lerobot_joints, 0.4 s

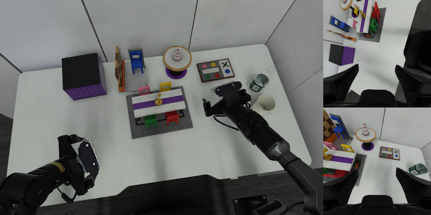R joints 14 86 -50 -26 15 22, 394 -226 175, 72 8 -69, 21 -97 10, 99. L joints -16 59 -54 -8 63 66, 224 217 232, 38 -24 -90, -92 -24 -32, 99. Camera 109 12 860, 36 -4 -93, -12 -99 0
{"right_j1.pos": 14.4, "right_j2.pos": 85.7, "right_j3.pos": -50.1, "right_j4.pos": -26.2, "right_j5.pos": 14.7, "right_j6.pos": 22.4, "right_grip.pos": 99, "left_j1.pos": -15.7, "left_j2.pos": 59.4, "left_j3.pos": -53.8, "left_j4.pos": -7.6, "left_j5.pos": 62.8, "left_j6.pos": 66.0, "left_grip.pos": 99}

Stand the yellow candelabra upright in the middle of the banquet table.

{"done": true}
